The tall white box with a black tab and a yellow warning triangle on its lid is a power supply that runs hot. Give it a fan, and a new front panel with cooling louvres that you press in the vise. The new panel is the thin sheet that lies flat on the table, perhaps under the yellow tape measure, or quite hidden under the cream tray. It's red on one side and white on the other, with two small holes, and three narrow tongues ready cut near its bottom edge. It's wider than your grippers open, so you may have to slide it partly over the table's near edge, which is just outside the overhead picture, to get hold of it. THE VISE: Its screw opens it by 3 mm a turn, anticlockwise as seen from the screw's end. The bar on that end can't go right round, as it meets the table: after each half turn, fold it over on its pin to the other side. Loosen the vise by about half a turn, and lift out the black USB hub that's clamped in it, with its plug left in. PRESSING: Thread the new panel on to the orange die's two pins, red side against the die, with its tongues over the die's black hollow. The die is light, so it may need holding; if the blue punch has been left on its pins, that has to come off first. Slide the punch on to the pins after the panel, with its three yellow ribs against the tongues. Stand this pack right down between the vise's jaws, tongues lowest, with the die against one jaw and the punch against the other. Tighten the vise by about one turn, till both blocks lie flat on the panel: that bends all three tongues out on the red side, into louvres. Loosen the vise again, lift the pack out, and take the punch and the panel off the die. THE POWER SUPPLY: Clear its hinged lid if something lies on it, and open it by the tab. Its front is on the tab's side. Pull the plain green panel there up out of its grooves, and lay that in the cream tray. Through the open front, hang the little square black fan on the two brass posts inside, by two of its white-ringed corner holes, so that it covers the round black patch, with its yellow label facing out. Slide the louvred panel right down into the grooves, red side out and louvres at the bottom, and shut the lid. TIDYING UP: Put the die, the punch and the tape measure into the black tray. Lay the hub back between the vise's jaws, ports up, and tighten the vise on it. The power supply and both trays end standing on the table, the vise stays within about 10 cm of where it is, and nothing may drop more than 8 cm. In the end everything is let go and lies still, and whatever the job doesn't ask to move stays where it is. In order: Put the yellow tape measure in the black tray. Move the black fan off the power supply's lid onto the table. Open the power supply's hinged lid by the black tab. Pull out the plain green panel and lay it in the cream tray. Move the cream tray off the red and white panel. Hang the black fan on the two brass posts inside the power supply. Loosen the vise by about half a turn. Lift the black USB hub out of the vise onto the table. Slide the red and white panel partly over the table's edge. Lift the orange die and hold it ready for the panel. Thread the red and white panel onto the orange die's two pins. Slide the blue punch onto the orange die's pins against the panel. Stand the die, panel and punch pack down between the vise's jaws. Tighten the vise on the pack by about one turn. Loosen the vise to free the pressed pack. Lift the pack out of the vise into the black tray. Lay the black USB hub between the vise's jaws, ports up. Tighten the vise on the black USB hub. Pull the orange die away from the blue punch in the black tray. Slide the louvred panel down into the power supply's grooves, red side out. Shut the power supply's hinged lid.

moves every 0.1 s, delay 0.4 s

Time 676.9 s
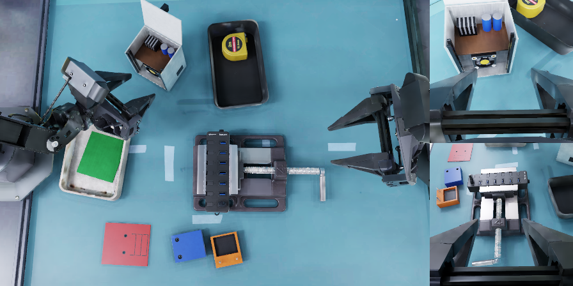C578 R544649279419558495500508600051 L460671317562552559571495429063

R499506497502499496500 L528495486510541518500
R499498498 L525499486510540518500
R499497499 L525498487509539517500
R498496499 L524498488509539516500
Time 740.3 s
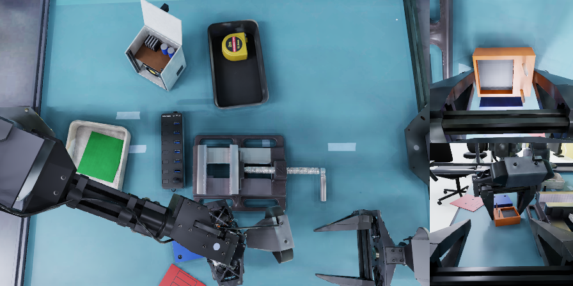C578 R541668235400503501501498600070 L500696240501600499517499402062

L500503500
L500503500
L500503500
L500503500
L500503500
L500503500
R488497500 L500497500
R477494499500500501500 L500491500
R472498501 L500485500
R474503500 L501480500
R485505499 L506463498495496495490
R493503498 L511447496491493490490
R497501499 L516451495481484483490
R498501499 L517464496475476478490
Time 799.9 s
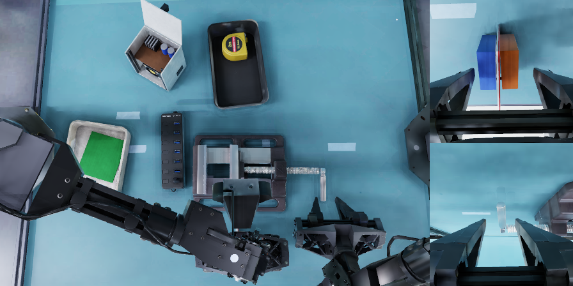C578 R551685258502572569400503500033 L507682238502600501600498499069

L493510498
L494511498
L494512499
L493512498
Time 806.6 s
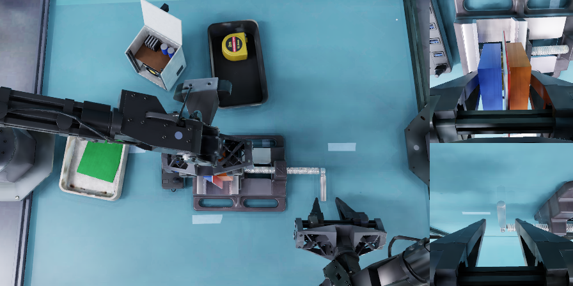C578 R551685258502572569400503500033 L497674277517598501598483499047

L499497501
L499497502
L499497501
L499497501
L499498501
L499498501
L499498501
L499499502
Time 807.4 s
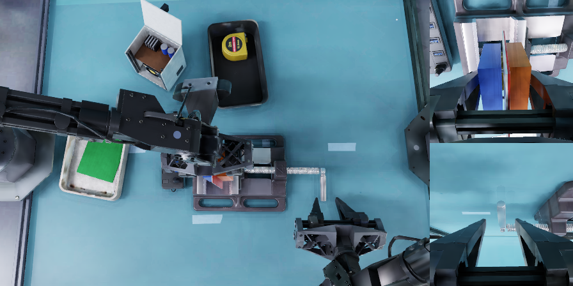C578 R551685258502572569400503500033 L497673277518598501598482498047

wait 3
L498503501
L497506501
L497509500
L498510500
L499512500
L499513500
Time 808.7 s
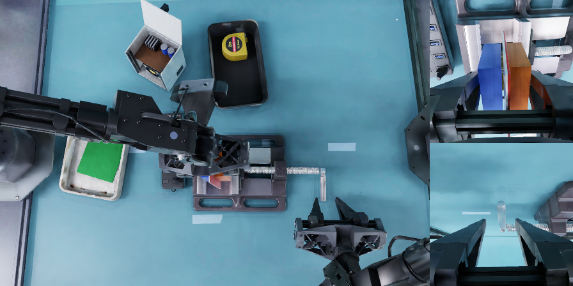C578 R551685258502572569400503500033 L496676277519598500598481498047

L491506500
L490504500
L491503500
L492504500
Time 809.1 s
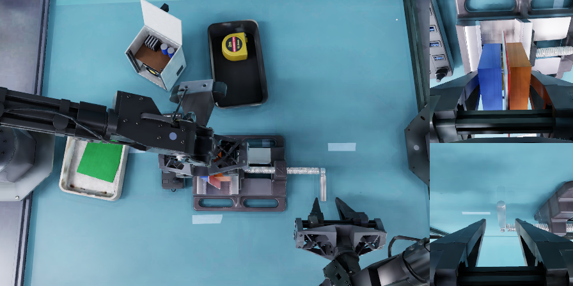C578 R551685258502572569400503500033 L496677277520598500598480498047

L493505500501500506490
L494507500501500509490
L495508499501500511490
L499509499500500510490
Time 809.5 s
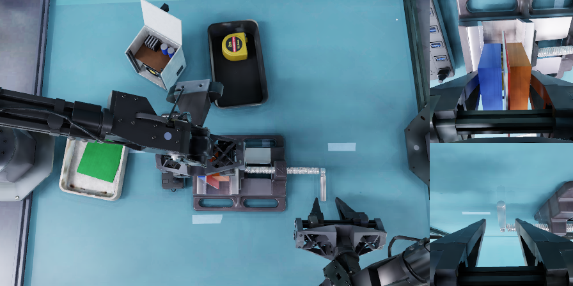C578 R551685258502572569400503500033 L495677277522598500598478498047

L502509498500500510490
L503510499500500510490
L503509499500500510490
L503509500500500509490
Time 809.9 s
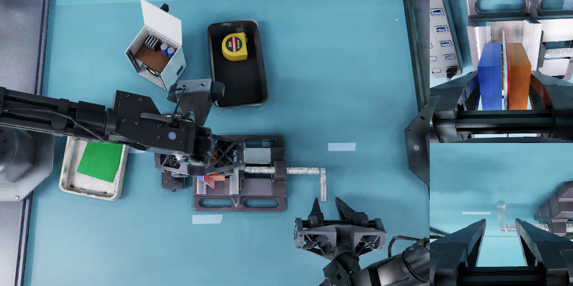C578 R551685258502572569400503500033 L493676278514599501599486498047

L503512499500499507490
L504514499500500504490
L504515499
L504517500
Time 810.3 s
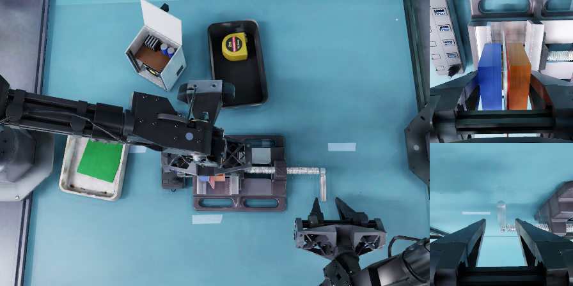C578 R551685258502572569400503500033 L494677277505600501600495497047

L504518500
L504520500
L500500500500500500490
L500500500
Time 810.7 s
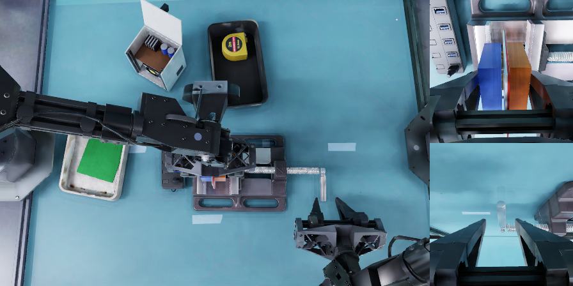C578 R551685258502572569400503500033 L494677277502600501600498497047

hold
hold
L500495500
L500489500
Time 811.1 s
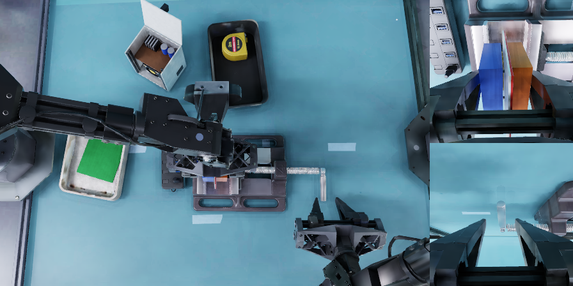C578 R551685258502572569400503500033 L495678277502600501600498497047

L502485499500499490490
L505482499499499479490
L504487498499499483490
L502494498500499492490
hold
L500500498
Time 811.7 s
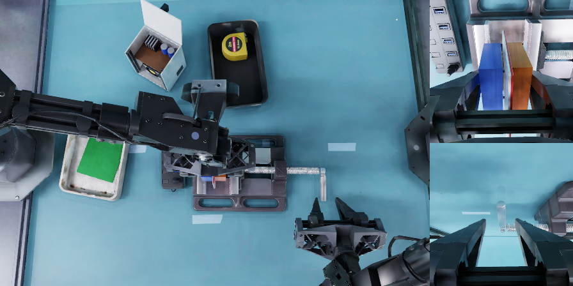C578 R551685258502572569400503500033 L495675277507600501600493497047

L499500498
L500499497
L499500497
L500499498
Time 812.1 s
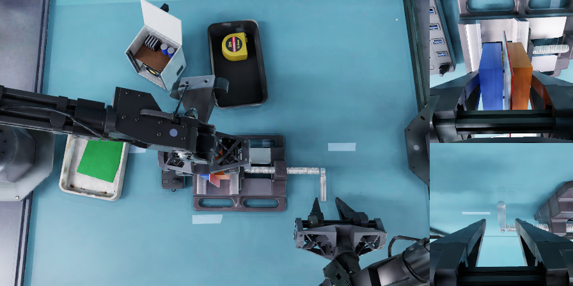C578 R551685258502572569400503500033 L496673278518598501598482498047

L500499498
L500499498
L500500497
L500500498
L500499497
L500500498
L500500497
L500500497
L500500498
L500500498
L500500497
L500500497
L500499497
hold
L500500498
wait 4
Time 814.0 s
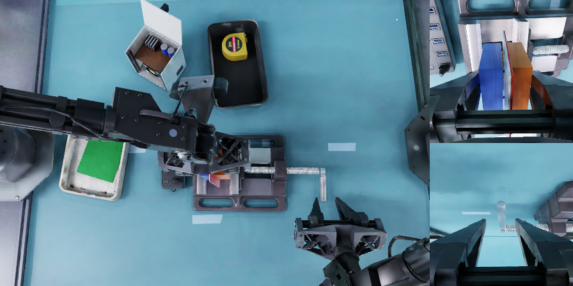C578 R551685258502572569400503500033 L496673277518598501598482499047

L500502499
L499506498
L499509498
L500510499
L499511500
L499514500
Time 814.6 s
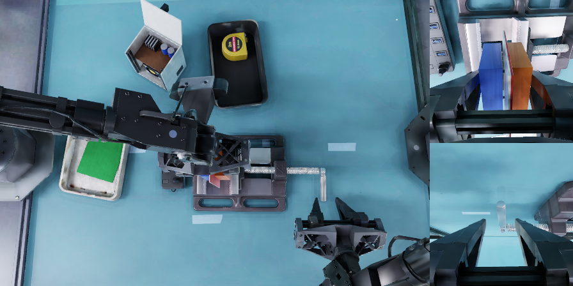C578 R551685258502572569400503500033 L496673277519598501598481499047

L498516500
L498517500
L498515500
L498513500
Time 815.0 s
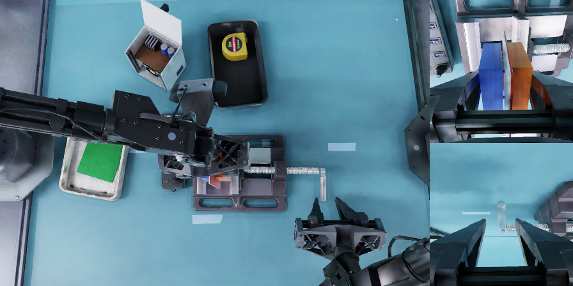C578 R551685258502572569400503500033 L496674277520598501598480499047

L495511500
L493510501
L491508500
L492505500
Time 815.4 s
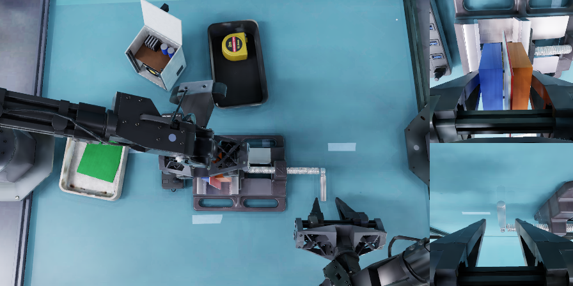C578 R551685258502572569400503500033 L496676277521598501598479499047

L490504500
L488504500
L489505500
L490505500500500503490
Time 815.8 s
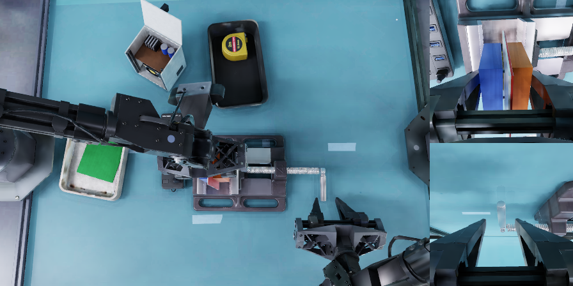C578 R551685258502572569400503500033 L495678277521598501598479498047

L491507500499500506490
L492508500499500510490
L492510499500500512490
L493512499500500513490
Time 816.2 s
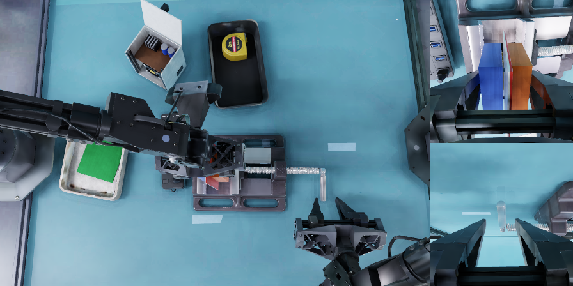C578 R551685258502572569400503500033 L495677277523597501597477498047

L494513500500500513490
L499512500500500512490
L501511500500500511490
L501512500500500511490
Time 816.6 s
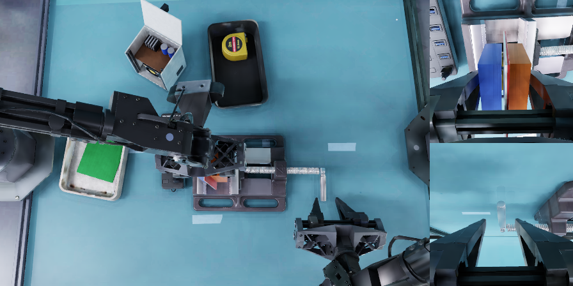C578 R551685258502572569400503500033 L494676277517599501599483498047

L502513501500500508490
L503514501499500505490
L503516500499500504490
L504519501499500503490
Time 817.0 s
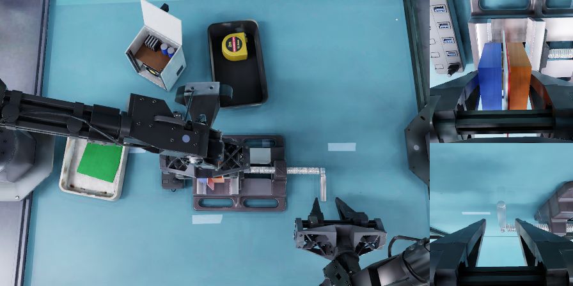C578 R551685258502572569400503500033 L493677277506600501600494498047

L503519501
L503521501
L503524501
L500500500500500500490
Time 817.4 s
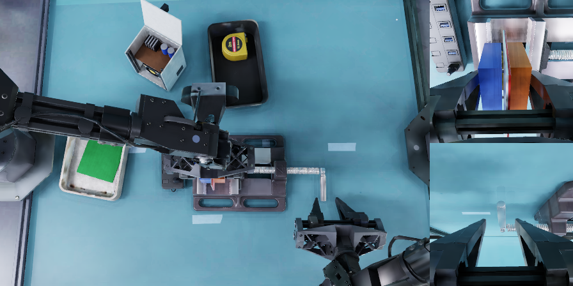C578 R551685258502572569400503500033 L494677276502600501600498498047

L500500500
hold
L500502500
L500496500
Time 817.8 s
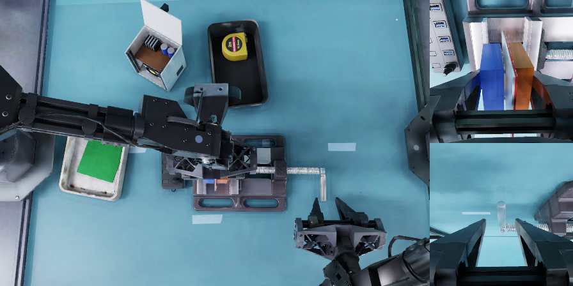C578 R551685258502572569400503500033 L495678276503600500600497498047

L501490500
L502484502500500491490
L504481503500500480490
L502485503500499483490
L500494502500499492490
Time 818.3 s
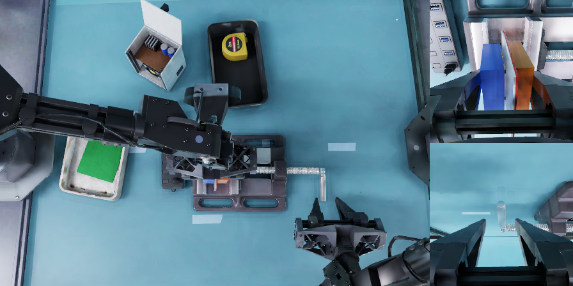C578 R551685258502572569400503500033 L495678276502600501600498498047

hold
hold
hold
hold
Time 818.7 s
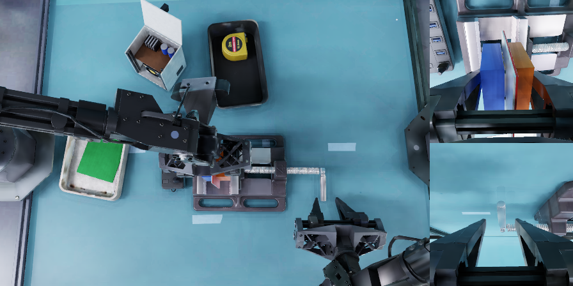C578 R551685258502572569400503500033 L496673277518598501598482498047

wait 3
L500503500
L500506499
L500509500
L500511500
L500513500
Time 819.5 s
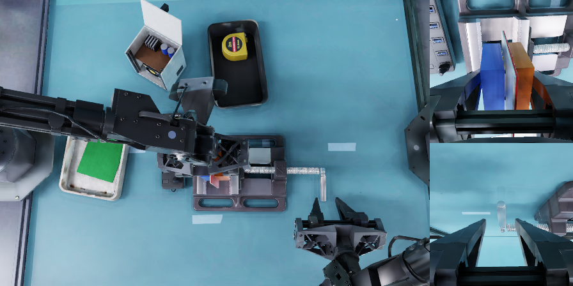C578 R551685258502572569400503500033 L496673277519598501598481498047

L499515500
L499517500
L499519500
L498516500
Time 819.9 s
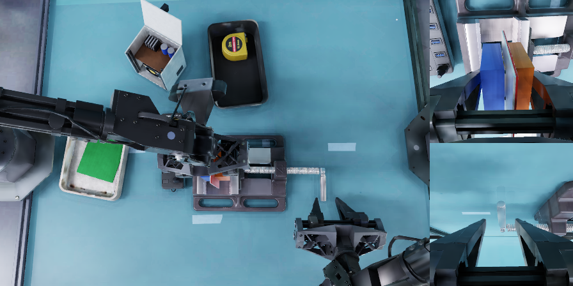C578 R551685258502572569400503500033 L496674277520598501598480498047

L498513499500501503490
L496510500
L494509500
L492509500
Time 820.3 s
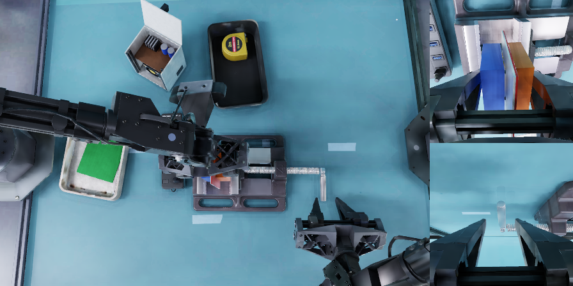C578 R551685258502572569400503500033 L496677277521598501598479498047

L491506500
L489505500
L487505500
L488506500500500504490
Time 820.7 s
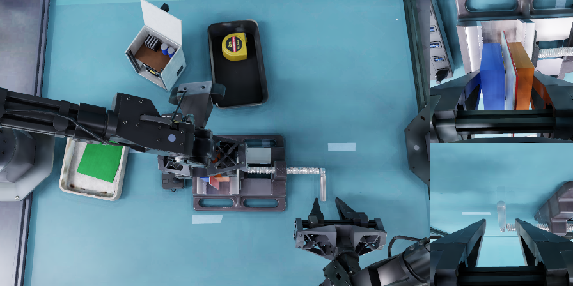C578 R551685258502572569400503500033 L495678277521598500598479498047

L489506500500500504490
L490508500500500507490
L491509500500500510490
L491510500500500512490
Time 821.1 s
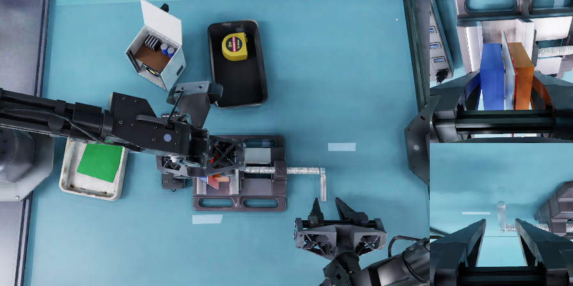C578 R551685258502572569400503500033 L495677277523597500597477498047

L493512500500500513490
L493513500500500514490
L493513499500500514490
L494513499500500514490
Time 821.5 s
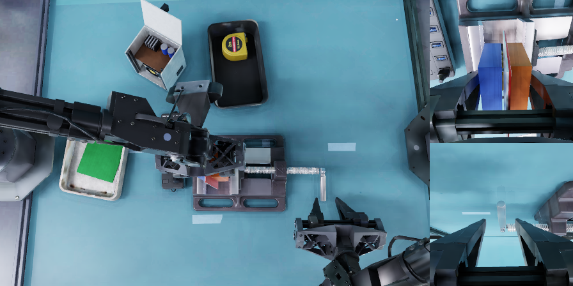C578 R551685258502572569400503500033 L495677277521598501598479498047

L493514499500500514490
L495514499499501511490
L496515499499501509490
L497517499499500507490
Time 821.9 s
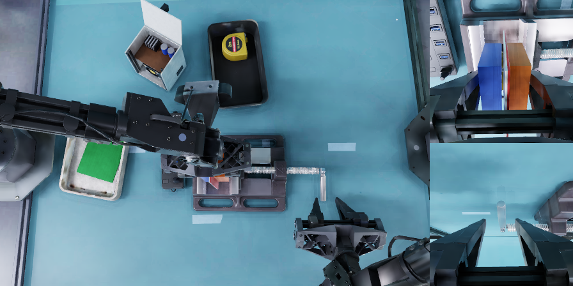C578 R551685258502572569400503500033 L495677277512599501599488498047

L498518499500500506490
L497516500500500505490
L498515500500500504490
L498516499500500504490
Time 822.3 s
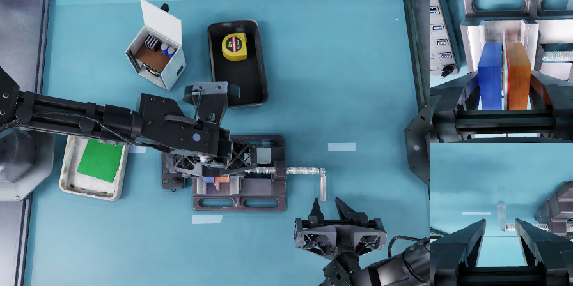C578 R551685258502572569400503500033 L496678277505600501600495498047

L499515499500500504490
L498512499500500503490
L498509500
L498509500
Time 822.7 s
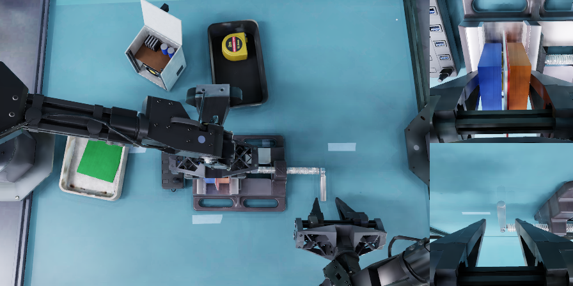C578 R551685258502572569400503500033 L496681277503600501600497498047

L499508500
L498508500500501503490
L498509500
L498508500
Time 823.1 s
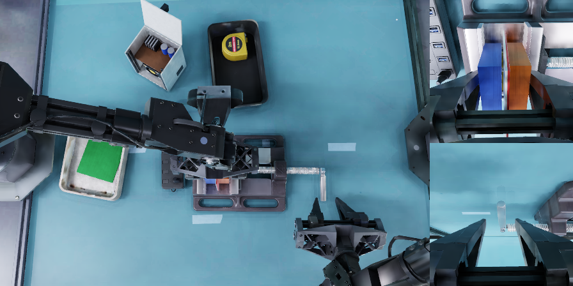C578 R551685258502572569400503500033 L496682277502600501600498498047

L498508500
L499508500
L498508500
L499506499
L498505499
L498505500
L498506500
L499507500
L499508499
L499509500
L499510500
L498511500
L499510500
L499510500
L498510500
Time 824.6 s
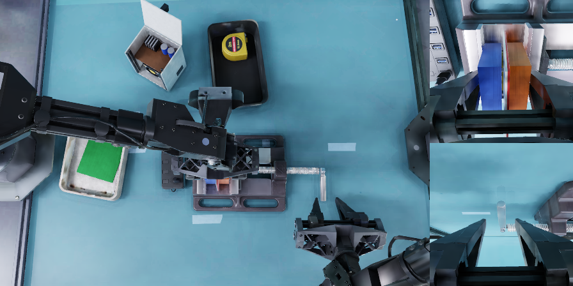C578 R551685258502572569400503500033 L496683277501600501600499498047

L500500500500500500490
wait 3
R499506506
R499511511
R500514515
R500514514
R501512512
R502511510
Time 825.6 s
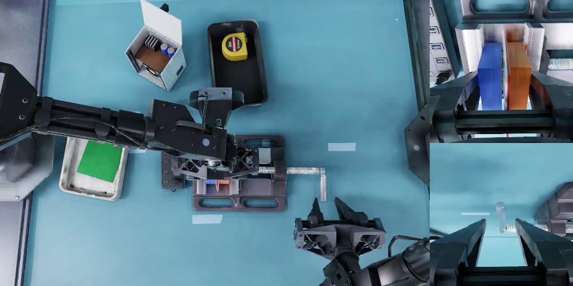C578 R550686258501573569400502499033 L496684277501600501600499498047

R502511509
R502510509
R502510510
R502509508
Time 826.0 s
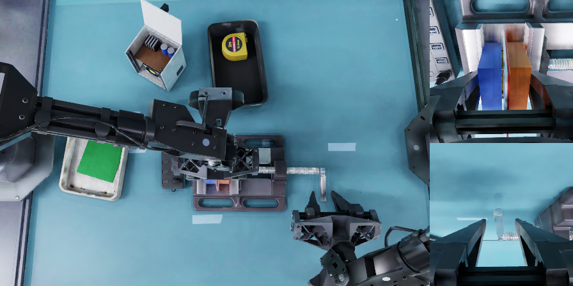C578 R550689262501573568400502499033 L496684277501600501600499498047

R503507507
R503505505
R502504504
R502504503
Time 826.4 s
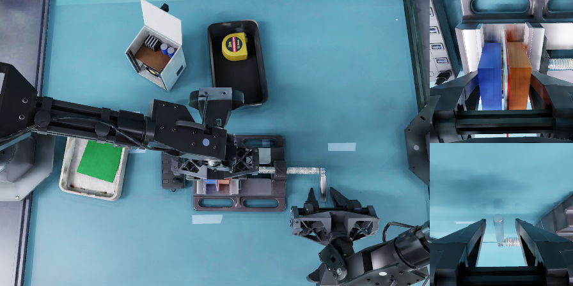C578 R550691264501573568400502499033 L496684277501600501600499498047

R502503503
R502503502
R502502502501501500468
R502502502501501500468
R502503503501501499482
R502503503501501499492
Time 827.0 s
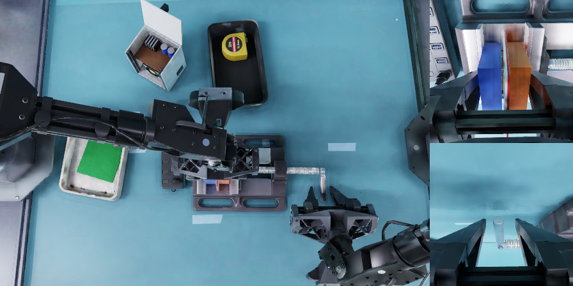C578 R550692264501573568400502499033 L496684277501600501600499497047

R502503503501501499492
R502502502501501499492
R502503502
R502502502
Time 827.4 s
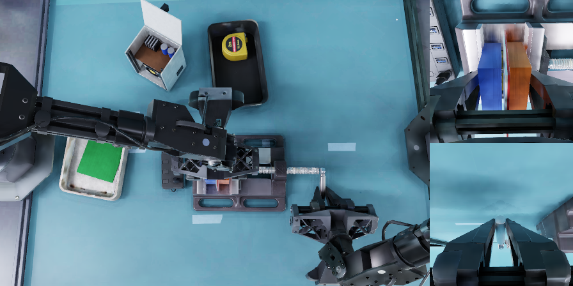C578 R550692264501573568400501500010 L496684277501600501600499497047

R502502502
R502503502
R502503502
R502503503
R502503503
R502502502
R502502502
R502502502
R502502502
R502502502
R502502502
R502503502
R502502502
R502499500492500499492
R502496499482500499492
R501492498472501500492
R500489497468501501492
R500487498465501501492
R500486499464502501492
R500486500463503501492
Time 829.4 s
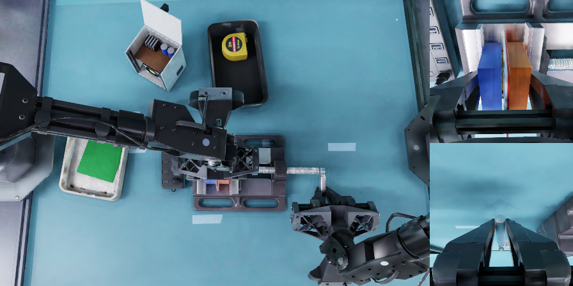C578 R550691264501581559400502499010 L496684277501600501600499497047

R500486502463503501492
R499486503463503501492
R500486505463504500492
R500487506464505500492
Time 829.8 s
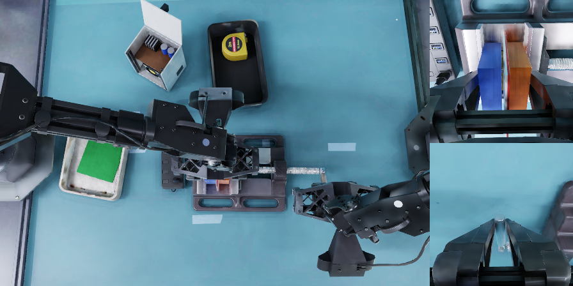C578 R550687263502598521400502497010 L496684277501600501600499497047

R499488506465505500492
R499490506468505500492
R499491507471504499492
R499493508473504498492
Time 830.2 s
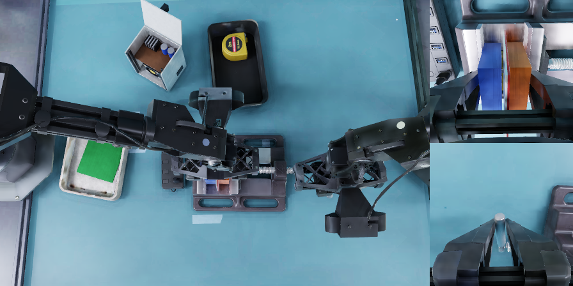C578 R550682264502597475400501495010 L496684277501600501600499497047

R499494508473503498492
R499494508474503498492
R499495508474502498492
R499497506483502498492
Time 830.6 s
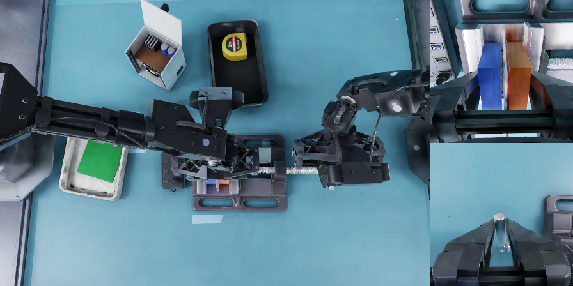C578 R550678266501581442400498496010 L496684277501600501600499497047

R499498503492502499492
hold
hold
hold
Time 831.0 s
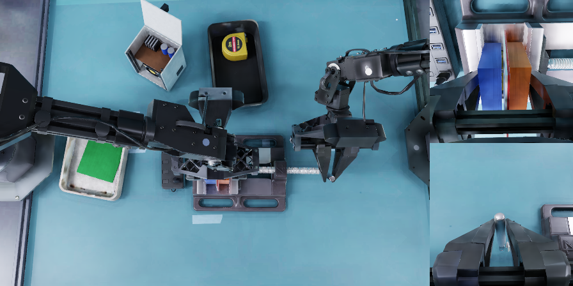C578 R550676269500560420400498499010 L496684277501600501600499497047

R500500501499501499514
R500500501499501500514
R500500501499500500511
hold
hold
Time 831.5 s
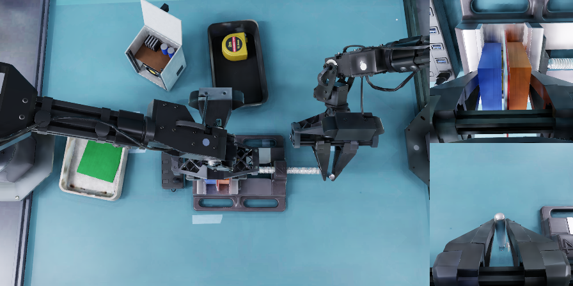C578 R550676270500557418400499499010 L496684277501600501600499497047

hold
hold
R499502500520500500500
R499503501540500500500
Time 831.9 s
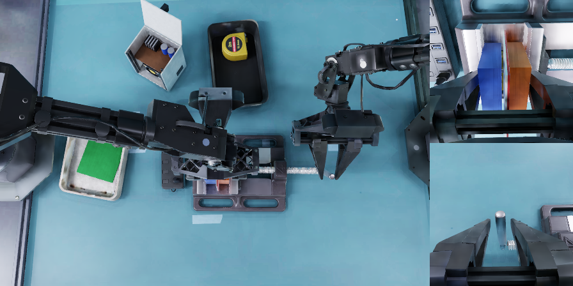C578 R550676270500556417400500500022 L496684277501600501600499497047

R499500500553498502500
R500499500556496503500
R498499502556496504500
R495497504556495505500
R493495504557494505500
